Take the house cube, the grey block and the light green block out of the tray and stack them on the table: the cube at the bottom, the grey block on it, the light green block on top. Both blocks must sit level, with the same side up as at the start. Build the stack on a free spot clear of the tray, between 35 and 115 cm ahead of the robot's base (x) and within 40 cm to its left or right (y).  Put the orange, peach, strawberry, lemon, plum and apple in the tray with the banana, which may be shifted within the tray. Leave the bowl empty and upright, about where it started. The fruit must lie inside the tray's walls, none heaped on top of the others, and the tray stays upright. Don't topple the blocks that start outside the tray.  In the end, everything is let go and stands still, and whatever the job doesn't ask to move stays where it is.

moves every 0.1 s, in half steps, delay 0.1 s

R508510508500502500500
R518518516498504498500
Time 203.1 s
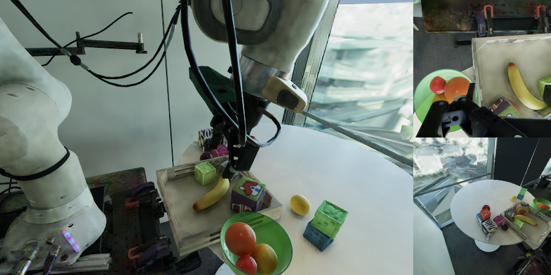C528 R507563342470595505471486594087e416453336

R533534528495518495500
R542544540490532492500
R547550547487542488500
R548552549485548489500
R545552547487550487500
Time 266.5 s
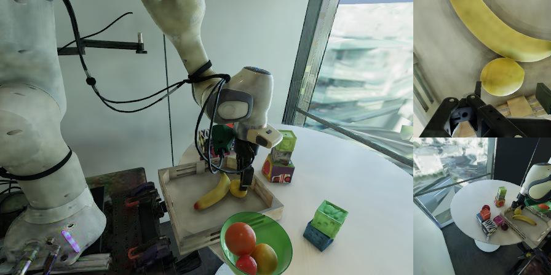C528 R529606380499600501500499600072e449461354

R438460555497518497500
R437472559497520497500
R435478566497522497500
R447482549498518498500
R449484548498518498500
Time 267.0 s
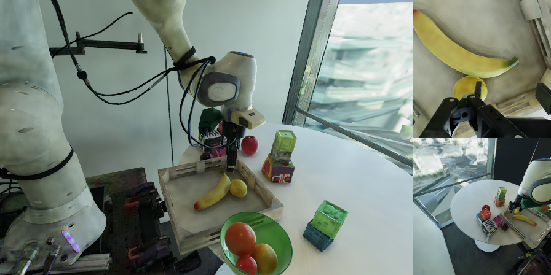C528 R521600393499600501511499599072e441458354

R450486550497520497500
R444488562497522497500
R451490548497518497500
R450492550497518497500
R453494547497518497500
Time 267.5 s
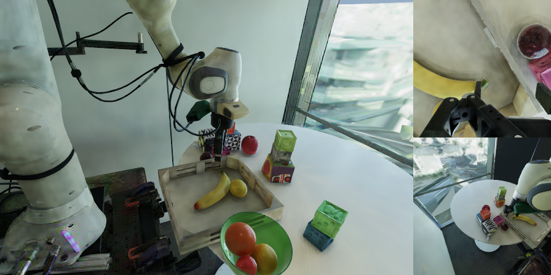C528 R513599405499600502520499598072e439457356

R453494547497518497500
R464494533497514497500
R469498527497512497500
R476500522497512497500
R480502519497510497500
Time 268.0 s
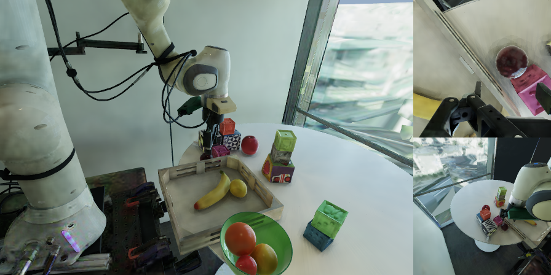C528 R506599415498600502528499596072e437457358

R482504518497508497500
R484506518497508497500
R490506510497506497500
R493510508497504497500
R495514507497504497500
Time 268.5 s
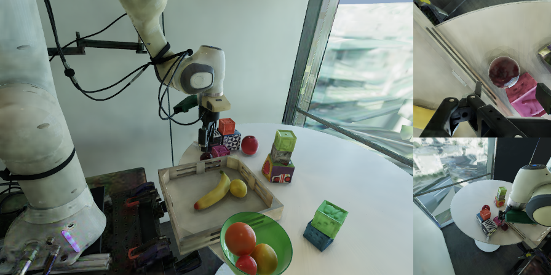C528 R503599419498600501531499595072e437457359

R495516507497504495500
R496520511497504495500
R498516511499504494500
R502512510
R506508507
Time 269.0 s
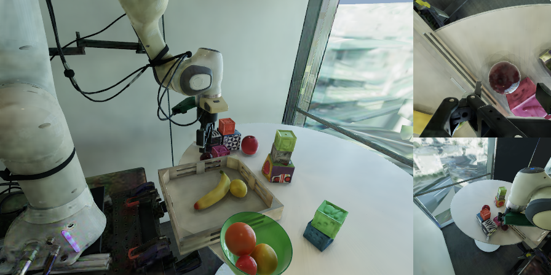C528 R501601420498600500532501595072e437458360

R507506505
R507504505
R507504505
R503504503
R502504502
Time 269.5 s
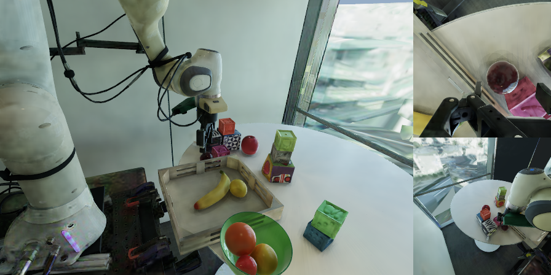C528 R501602420499600500533500594072e438458361

hold
R501502496
R501500496
hold
hold
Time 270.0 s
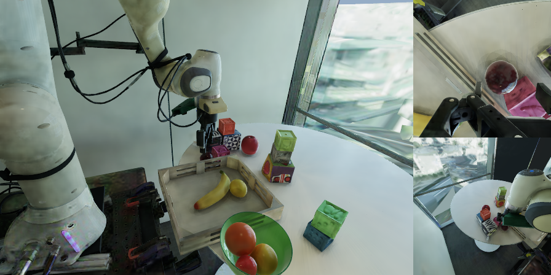C528 R502602421500600500534500594072e438458361

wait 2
R500506498
R500514500
R500518500
R500524500
R500528498
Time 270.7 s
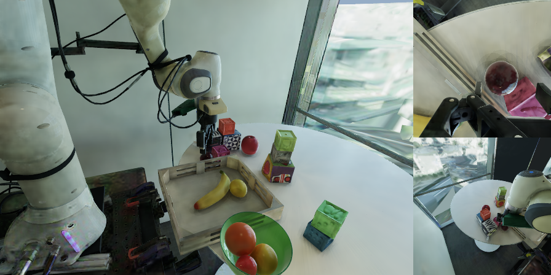C528 R502604421500600500533500594072e439459361

R500528498
R500522498
R502522498
R502522498
R502526498
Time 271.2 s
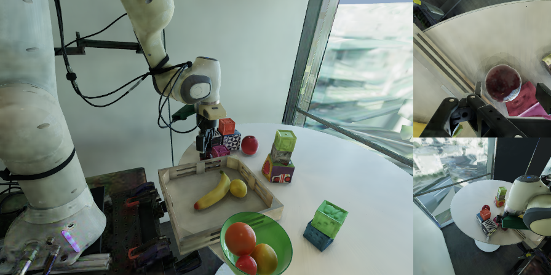C528 R502608421500600500533500594072e442460363

R502522498
R502522498
R503522497
R503524497
R503518497
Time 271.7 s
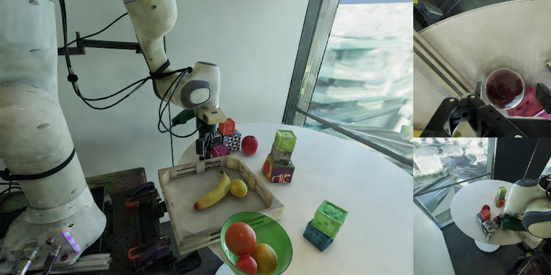C528 R501611421500600501533499594072e444461365

R503518497
R503518495
R503518495
R503518493
R503516493
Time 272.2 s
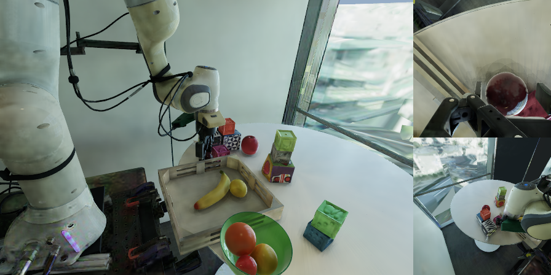C528 R501614421500600501533499594072e446463367

R503512493
R503506495
R505504495
R505502495
R505502495498500500460
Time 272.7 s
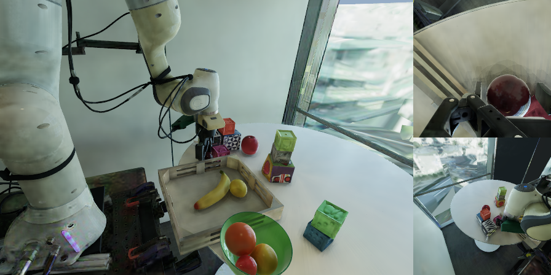C528 R501616420500600501533499594072e447463367

R503502497498500500460
R502502500498500500460
R500500502500500500460
R498500502500500500460
R498502502500500500460
